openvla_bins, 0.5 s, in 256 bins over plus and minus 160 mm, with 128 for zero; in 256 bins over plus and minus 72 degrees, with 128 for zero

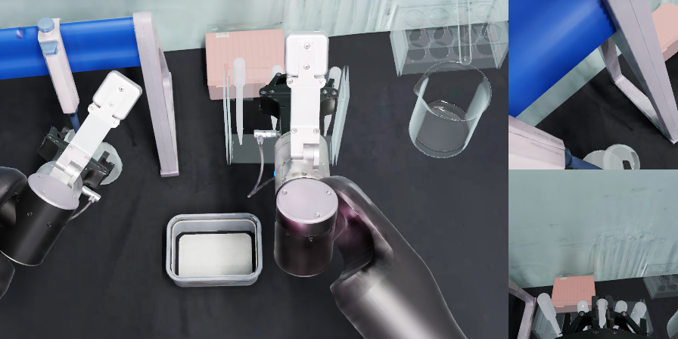R 51 -116 1001, 0 -69 73, 100 1 0, 8. L -228 -28 1115, 1 -33 95, 83 53 18, 53. Camera 1064, 0 -45 -89

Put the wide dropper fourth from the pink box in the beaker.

128 122 117 128 128 128 16 125 131 129 146 150 117 186
